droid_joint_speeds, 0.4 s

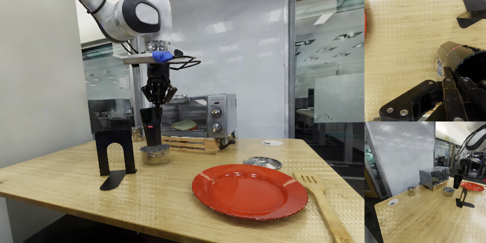R joints -24 13 10 -113 5 127 -18, 586 -126 202, 1 10 -100, 0 100 10, 5. Camera 79 -474 246, 88 46 -13, 45 -89 -7

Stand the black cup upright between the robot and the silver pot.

[-0.12, -0.13, -0.06, -0.20, 0.04, 0.05, -0.20, 1.00]
